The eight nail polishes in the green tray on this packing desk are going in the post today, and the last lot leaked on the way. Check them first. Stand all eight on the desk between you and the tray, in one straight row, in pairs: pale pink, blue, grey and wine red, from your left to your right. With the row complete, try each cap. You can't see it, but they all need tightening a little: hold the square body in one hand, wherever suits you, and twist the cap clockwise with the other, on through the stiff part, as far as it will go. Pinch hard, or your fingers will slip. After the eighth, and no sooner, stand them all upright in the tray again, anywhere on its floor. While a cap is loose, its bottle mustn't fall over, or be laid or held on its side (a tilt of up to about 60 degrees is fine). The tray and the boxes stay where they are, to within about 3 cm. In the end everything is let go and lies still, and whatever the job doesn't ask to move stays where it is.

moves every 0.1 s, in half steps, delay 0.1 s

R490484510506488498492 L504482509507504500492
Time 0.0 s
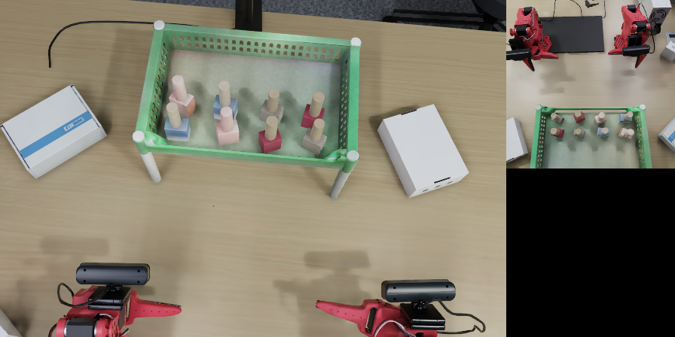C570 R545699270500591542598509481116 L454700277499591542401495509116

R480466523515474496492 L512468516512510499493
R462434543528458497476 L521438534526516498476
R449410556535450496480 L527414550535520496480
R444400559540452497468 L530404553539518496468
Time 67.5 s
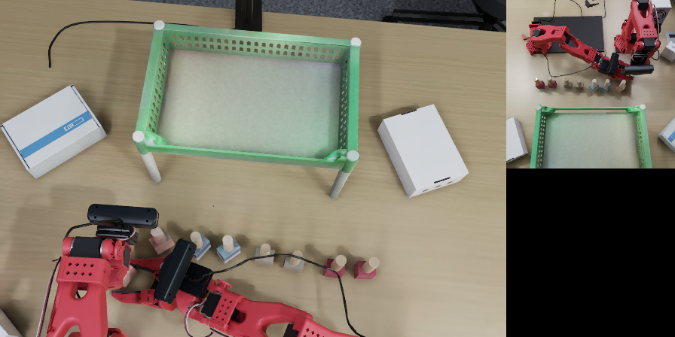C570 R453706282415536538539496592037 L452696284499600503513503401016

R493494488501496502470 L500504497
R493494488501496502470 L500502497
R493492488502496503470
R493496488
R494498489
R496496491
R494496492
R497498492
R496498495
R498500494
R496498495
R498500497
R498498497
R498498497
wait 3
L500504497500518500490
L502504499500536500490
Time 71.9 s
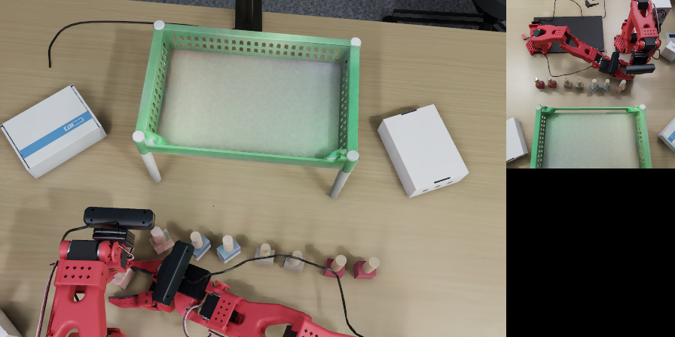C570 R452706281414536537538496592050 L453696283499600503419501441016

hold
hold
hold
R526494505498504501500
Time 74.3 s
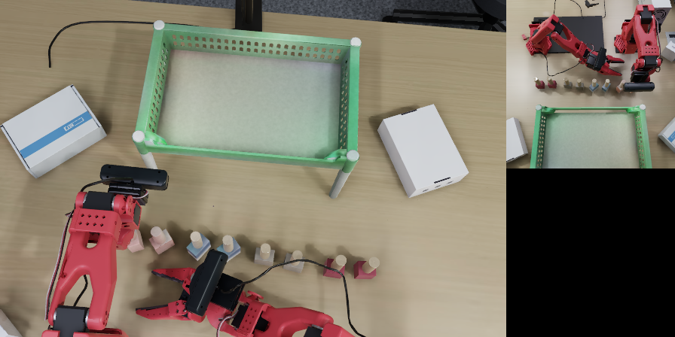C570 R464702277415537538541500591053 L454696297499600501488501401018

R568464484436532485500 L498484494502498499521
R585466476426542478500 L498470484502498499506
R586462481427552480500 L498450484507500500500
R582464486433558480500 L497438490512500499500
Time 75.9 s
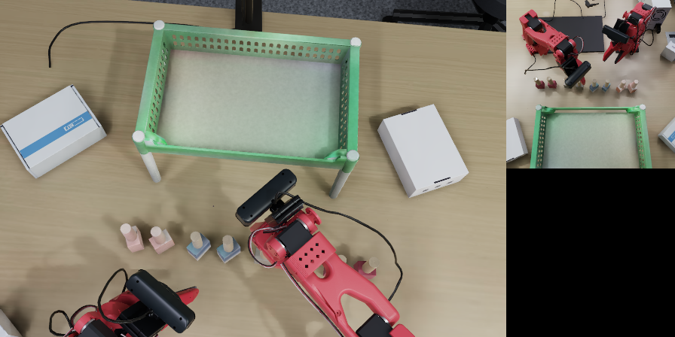C570 R506687288493599510565512425042 L478689274542578546409532527043

L560532497549570498506
L566538501555566496500
L560536500550556500506
L530518500524526502500
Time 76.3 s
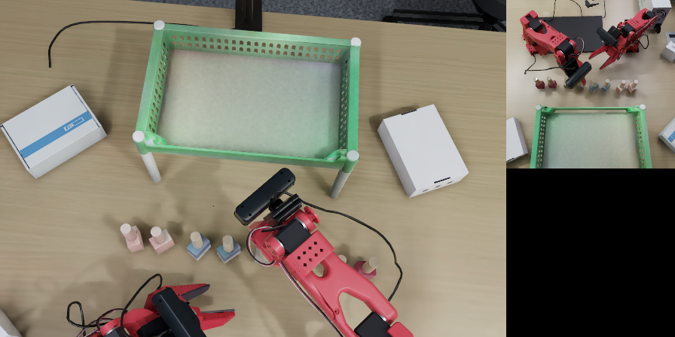C570 R506687288493599510565512425042 L492696274566558547435513575050

L503504500504504502500
L501496502
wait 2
R500516500495500496500
R500532500488500491500
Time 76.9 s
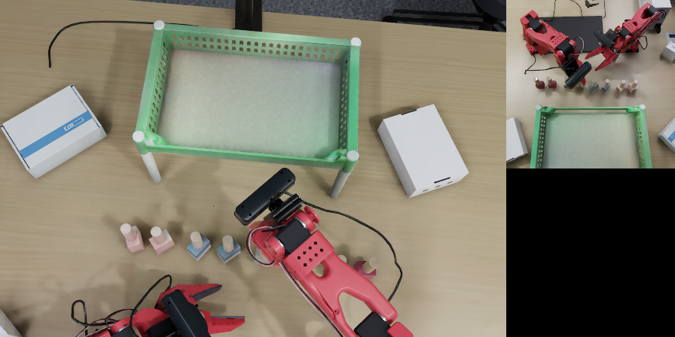C570 R506688288494599509565511425042 L493697273566559546437511577053

R495542504487500490500
R490544507491500492500
R492532509
R492516509
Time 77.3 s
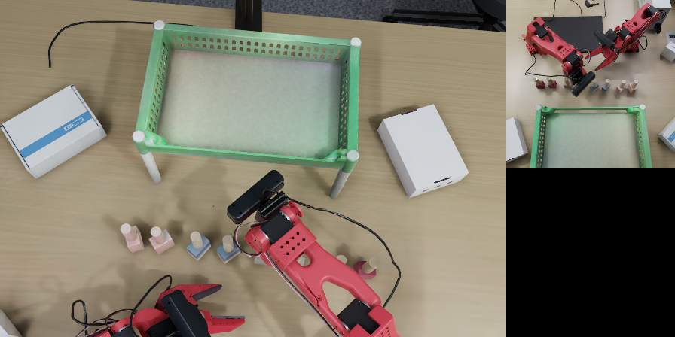C570 R506697289503600499565498424042 L493697273566559546437511577053

R493504508504500502460
R496500505502500503460
R498500504502500503472
R498500501501500502487
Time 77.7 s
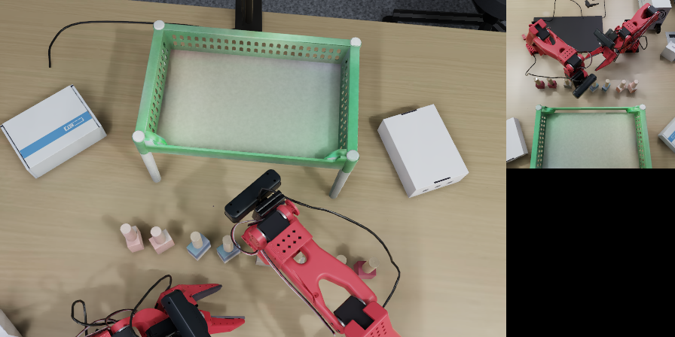C570 R505698289502600500565499424014 L493697273566559546437511577053

R497500502501500502487
R497500502501500502487
R498488484501484502490
R497476470501466502490
R500486437500432500490 L510506503507508502500
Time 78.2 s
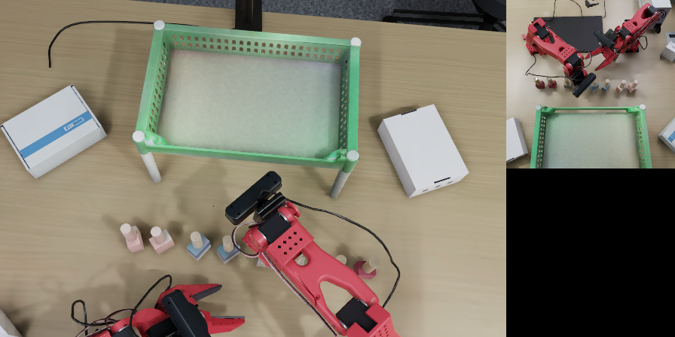C570 R505697288502600500570499428014 L493697273566559546437511577053

R507500412500408500490 L520512503512514503500
R509518438498442497490 L532516503517518502500
R506514481499484498490 L532512503516516501500
R500510497501494502490 L541520504520520500500
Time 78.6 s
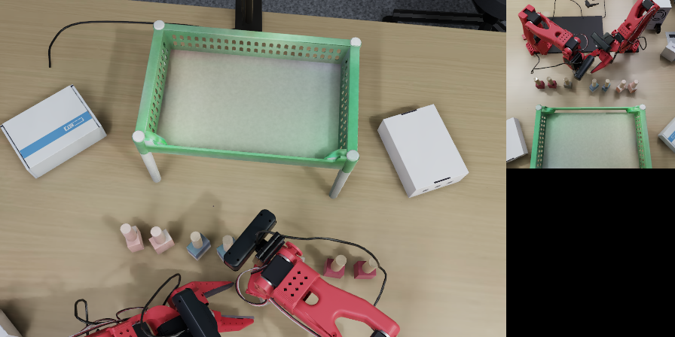C570 R506697274502600499594498466014 L497700274570556545445502583053

R499506498 L561516514528518481500
R500504497 L567518520528510464500
L551510504517510472489
L533506490506510491489
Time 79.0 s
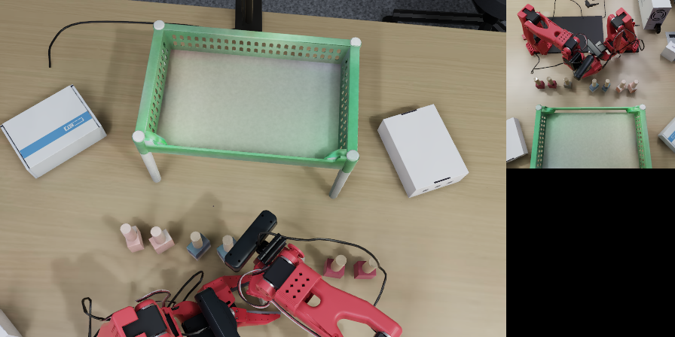C570 R505698275499600501594501467014 L509704276582535545454494588049

L518500494502506496460
L503502498500502500460
L500502497500500500469
R503502498 L500502500500500500483
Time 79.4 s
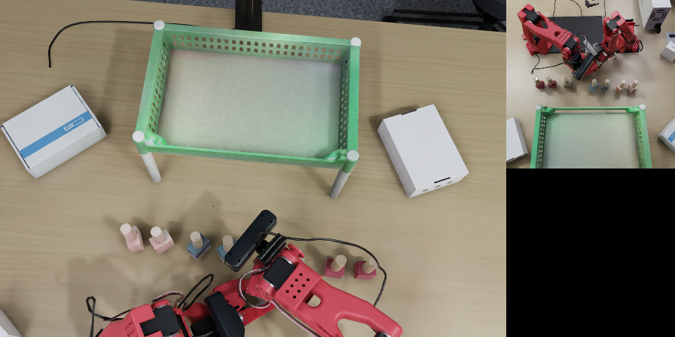C570 R505697275498600502594502467014 L512703275584533543457493590018

L498502501498500501483
L498502501498500501483
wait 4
R501502502500518500490
R501502502500536500490
R503502500499558498490
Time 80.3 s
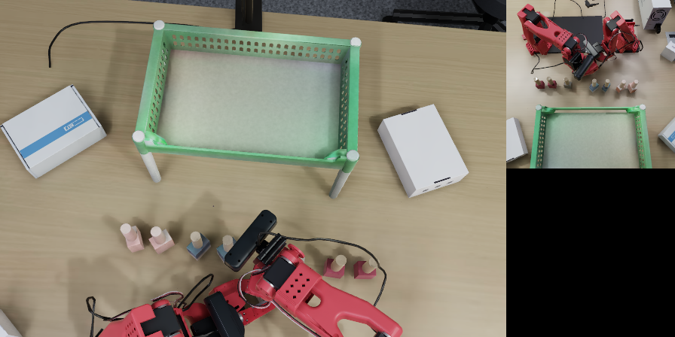C570 R505697275499600502590502457013 L512703275584532543457493590018

R504504502499572498490
R502504503499576498490
R500500500500500500490
R500500500500500500490
